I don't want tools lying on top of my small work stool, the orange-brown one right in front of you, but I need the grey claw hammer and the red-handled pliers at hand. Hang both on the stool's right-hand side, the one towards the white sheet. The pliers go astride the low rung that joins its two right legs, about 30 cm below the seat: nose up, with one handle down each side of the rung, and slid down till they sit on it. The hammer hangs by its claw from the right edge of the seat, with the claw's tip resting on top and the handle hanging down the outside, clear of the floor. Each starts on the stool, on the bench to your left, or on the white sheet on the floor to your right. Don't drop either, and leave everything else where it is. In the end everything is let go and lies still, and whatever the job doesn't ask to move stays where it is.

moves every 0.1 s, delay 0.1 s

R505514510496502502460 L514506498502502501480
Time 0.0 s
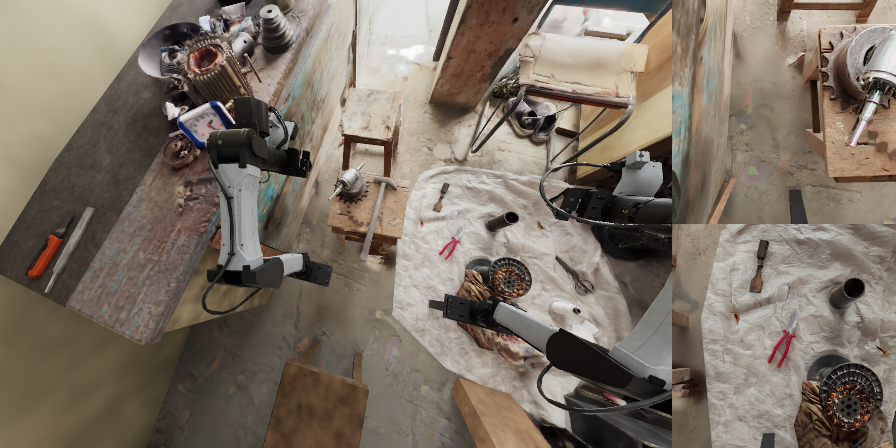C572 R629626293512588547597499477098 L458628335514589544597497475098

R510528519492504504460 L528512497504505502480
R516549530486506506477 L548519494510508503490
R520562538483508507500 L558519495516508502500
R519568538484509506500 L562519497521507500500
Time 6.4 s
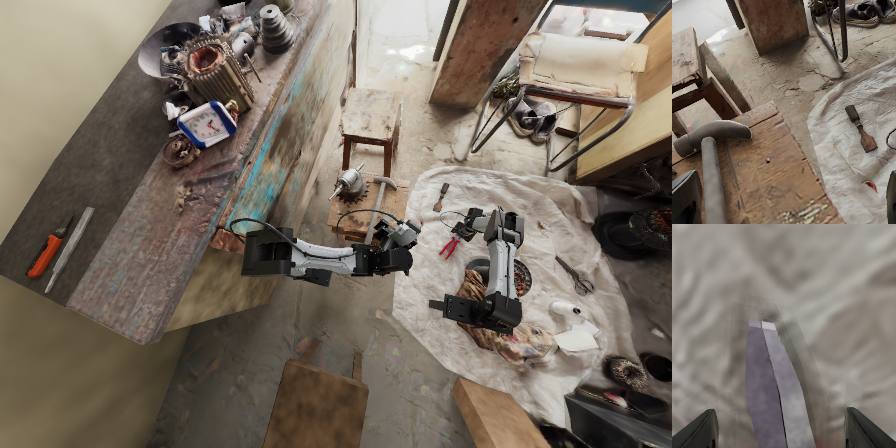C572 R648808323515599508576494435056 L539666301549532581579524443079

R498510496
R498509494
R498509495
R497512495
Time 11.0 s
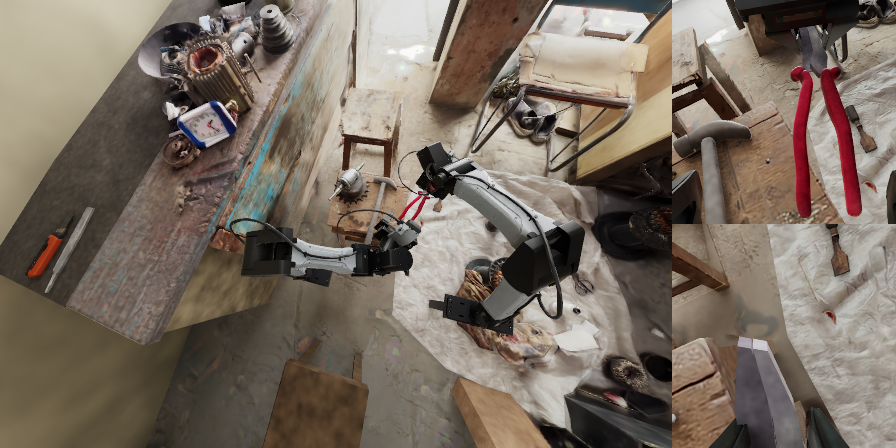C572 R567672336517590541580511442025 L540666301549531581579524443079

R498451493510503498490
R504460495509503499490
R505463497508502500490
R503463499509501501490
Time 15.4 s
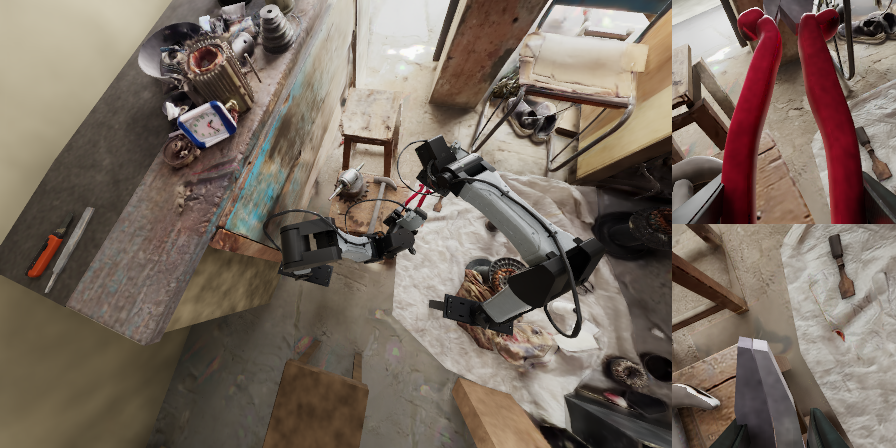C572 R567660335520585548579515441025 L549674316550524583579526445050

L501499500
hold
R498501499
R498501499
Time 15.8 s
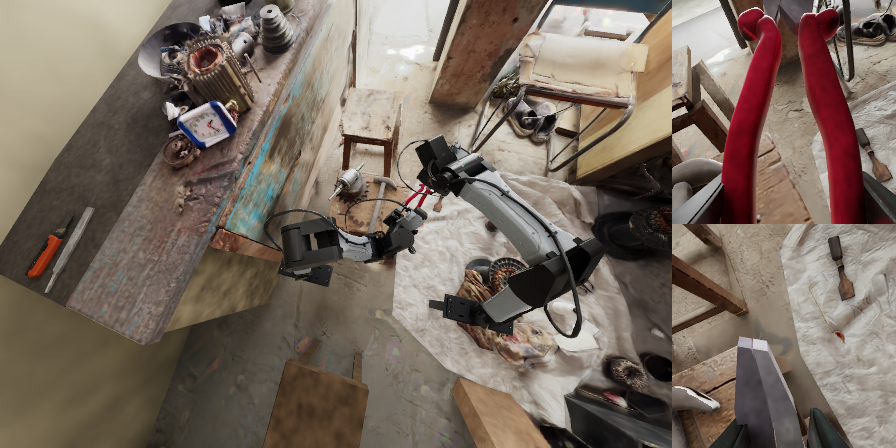C572 R567660335521585549579515441025 L549674316551524583579526444050

R498501499
R498501499
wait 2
R499500499499500500531
R499500499500500500531
R499500499500500500525
R502500500 L500495501
R503499500 L500494501500498497490
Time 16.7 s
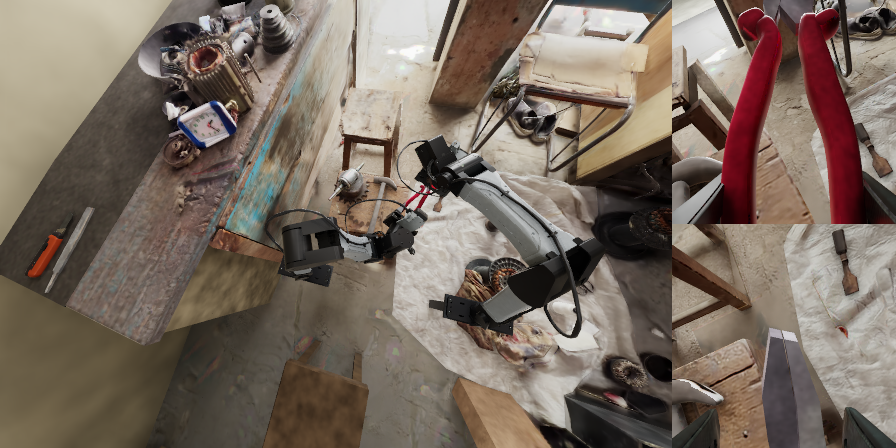C572 R566660335518586548579516441054 L549675316552525582577528443050

R503499500 L500494501500498497490
R500487493 L499494502500498497490
R497474486 L499494502500498497490
R496464480501497503500 L499494502500498497490
R498458477502494508500 L500494501
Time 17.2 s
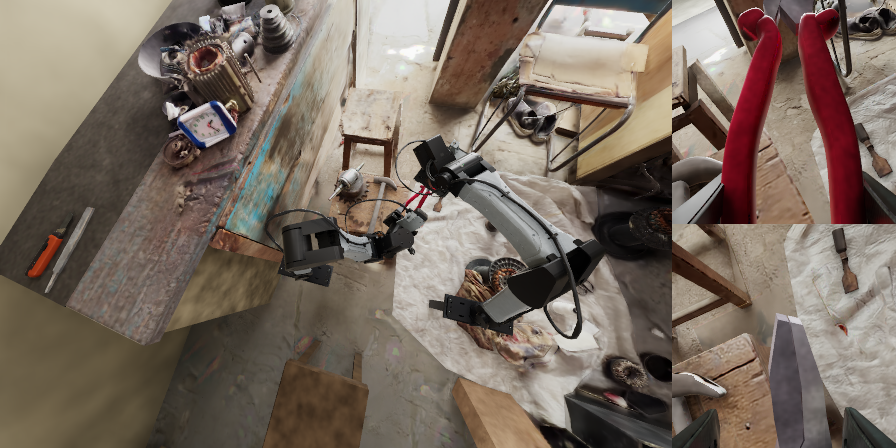C572 R563656333518586549580516442054 L549675316551525582577528443050

R505467480504488514500 L500494502
R506476486506483518500 L500494501
R507489494507478519500 L503486501497502494490
R503494503510476520500 L506478501495504490490
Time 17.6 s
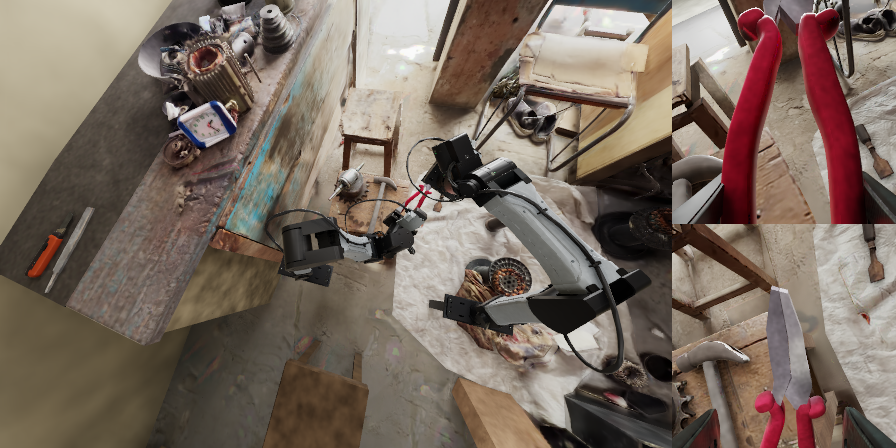C572 R566648326499585553581531451054 L549675316551525583579527444050

R497494507513473521490 L509467500492506485490
R494490507516472523490 L512461499491508481490
R496483507518472524495 L513466498490509482490
R497479507520473525500 L513473497491510485490
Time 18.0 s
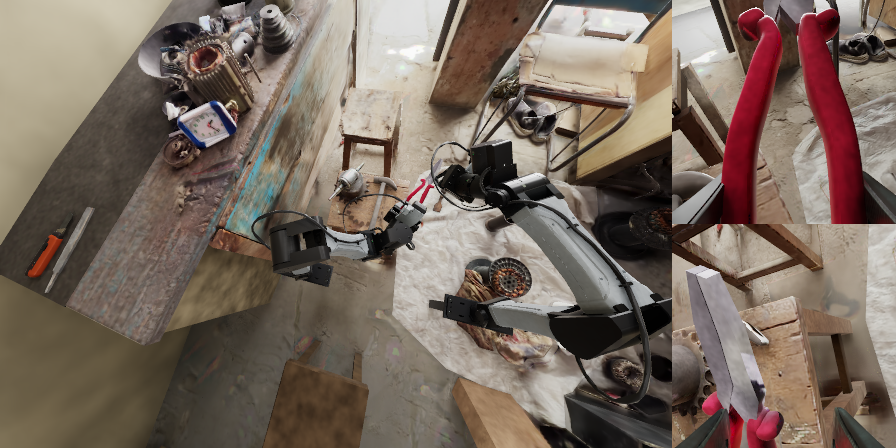C572 R570651327472578556580551469045 L550664317557521580580509441050

R498478506520472525500 L511486496493509491490
R497479503520471525500 L509494496495507496490
R498479501521471525500 L508497496497506498490
R498480498521470524500 L507496497499505499490
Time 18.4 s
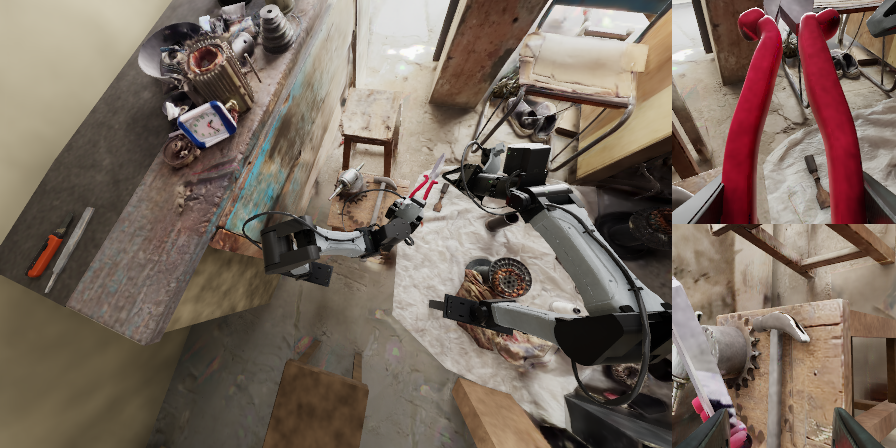C572 R574650329448563557570570487045 L551662316561521576578500438050

R501481496522470524500 L506493498500504499490
R503484495522470524500 L506493498500504499490
R507488491521472523500 L505493499500503499490
R510488487521474522500 L504493499
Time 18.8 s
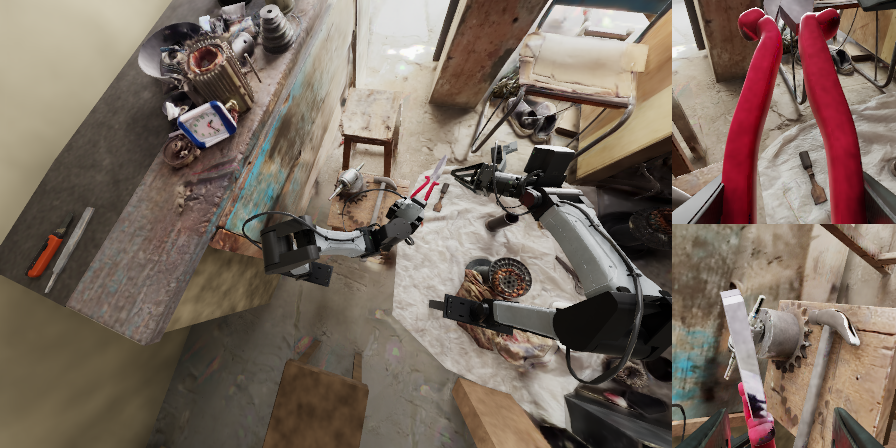C572 R578647330422537551549586514045 L552662316563522574576499435050

R505487487518480516500 L502496500
R500488489514485510500
R496490491511489506500
R497494493508493504500
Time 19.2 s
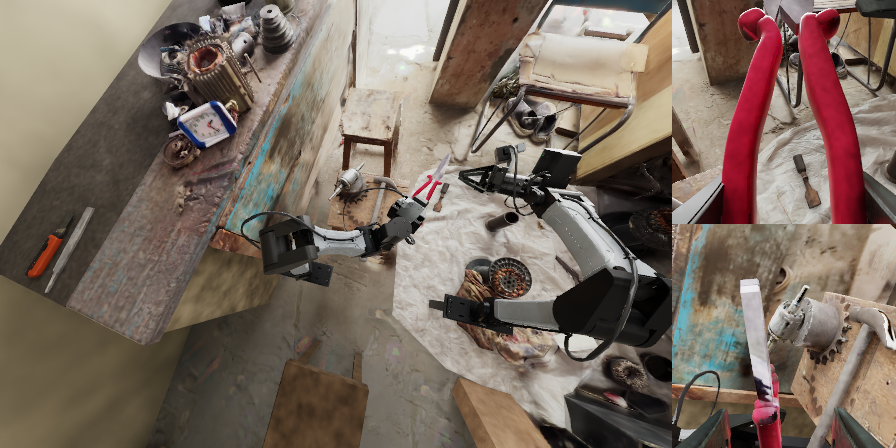C572 R580645329413522544537589528045 L553661316564521574576498435050

R498497495506495503500
R499499495505496502500
R500500496503497502500
R501500498
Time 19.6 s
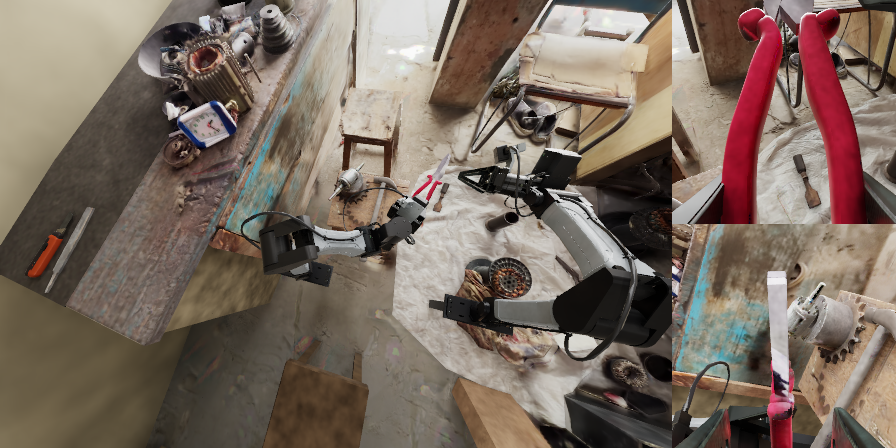C572 R579644327410518541533588535045 L553661316564521574576498435050

R502501499
R502502500
R501502500
hold
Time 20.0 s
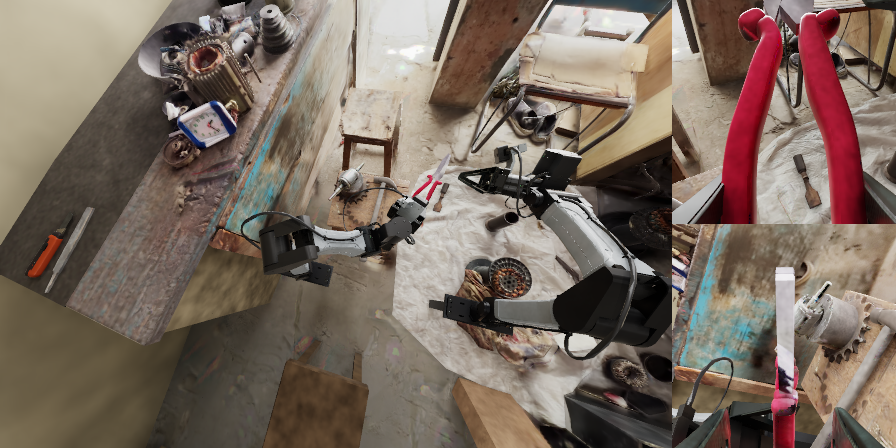C572 R579644327410516540532588536045 L553661316564521574576498434050

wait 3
R483504507499502498500
R466507514498504496500
R461508517498504496500
R464504519499504497500
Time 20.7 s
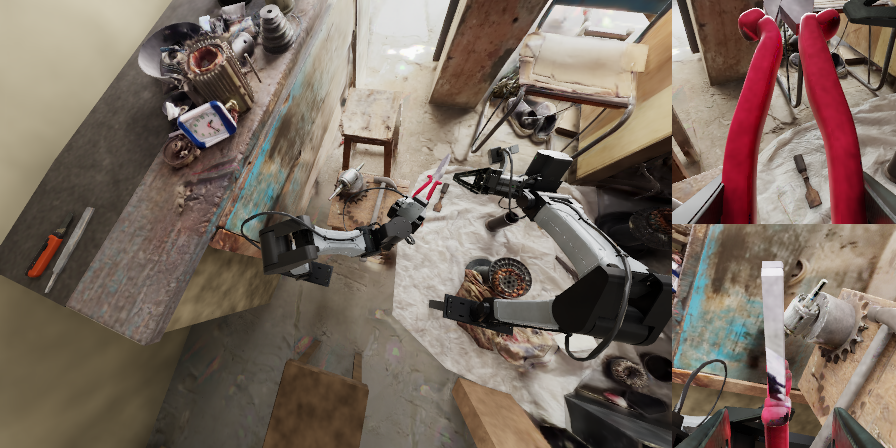C572 R571647328410519539534588535045 L553661316564521574576499434050

R480502520500506499500
R488502518500506499500
R492500513500505500500
R493498509500503500500
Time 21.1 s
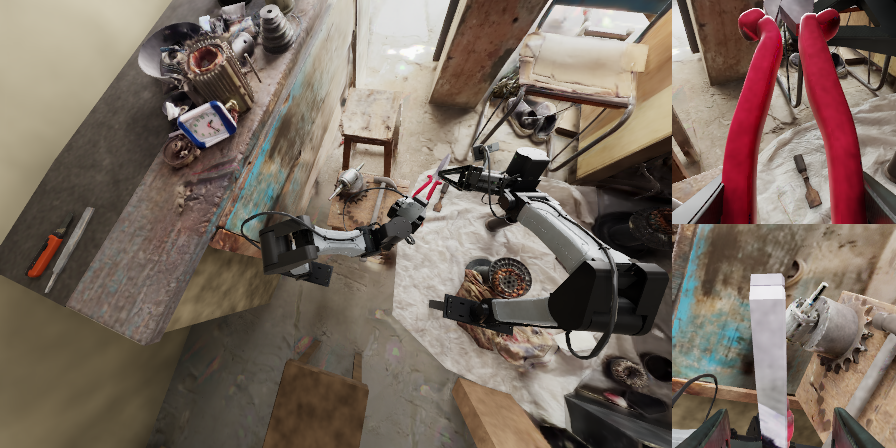C572 R566648333411520541536587534045 L553661316564521574576499434050

R494497506500502500460
R496498505500502500460
R496498504500502499477
R497499504501502499487
